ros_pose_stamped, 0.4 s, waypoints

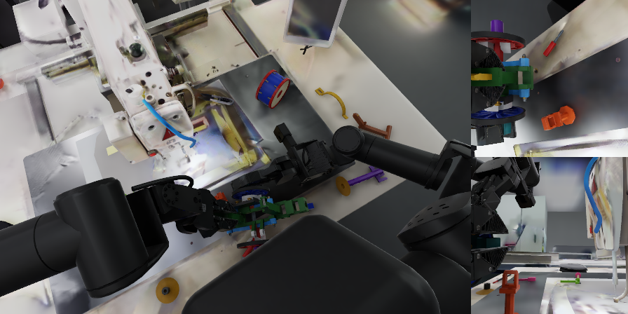R 306 -81 111, 12 99 10, 3 10 -100, 18. L 237 -26 153, -18 -47 -86, 94 -35 -1, 16. Camera 137 14 757, 35 -19 -92, -47 -88 0
right_pose: {position: {x: 0.3064, y: -0.0806, z: 0.1110}, orientation: {x: -0.670, y: 0.036, z: -0.051, w: 0.739}}
right_gripper: {position: 0.0179}
left_pose: {position: {x: 0.2367, y: -0.0261, z: 0.1526}, orientation: {x: 0.794, y: 0.549, z: -0.218, w: 0.146}}
left_gripper: {position: 0.0162}

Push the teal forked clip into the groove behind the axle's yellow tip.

right_pose: {position: {x: 0.3038, y: -0.0874, z: 0.1097}, orientation: {x: -0.672, y: 0.036, z: -0.051, w: 0.738}}
right_gripper: {position: 0.0000}
left_pose: {position: {x: 0.2367, y: -0.0256, z: 0.1523}, orientation: {x: 0.793, y: 0.550, z: -0.218, w: 0.147}}
left_gripper: {position: 0.0000}
